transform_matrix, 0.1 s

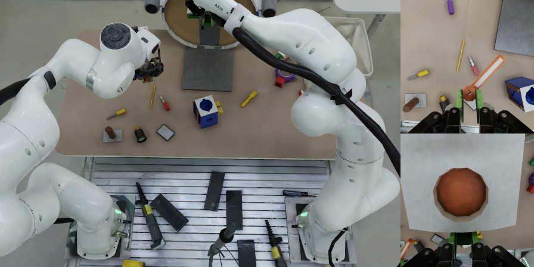R 532 19 342, 9 -1 -100, -5 -100 0, 20. L 383 216 237, 32 -3 -95, 13 -99 8, 20. Camera -245 18 1165, 42 2 -91, 2 -100 -1
right matrix: 0.995 -0.050 0.088 0.532 -0.049 -0.999 -0.009 0.019 0.088 0.004 -0.996 0.342; gripper: 0.020
left matrix: 0.938 0.134 0.319 0.383 0.152 -0.988 -0.032 0.216 0.311 0.078 -0.947 0.237; gripper: 0.020

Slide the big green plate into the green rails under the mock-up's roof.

right matrix: 0.995 -0.047 0.091 0.540 -0.047 -0.999 -0.008 0.018 0.091 0.004 -0.996 0.342; gripper: 0.000
left matrix: 0.938 0.134 0.318 0.383 0.152 -0.988 -0.032 0.216 0.310 0.078 -0.947 0.237; gripper: 0.000
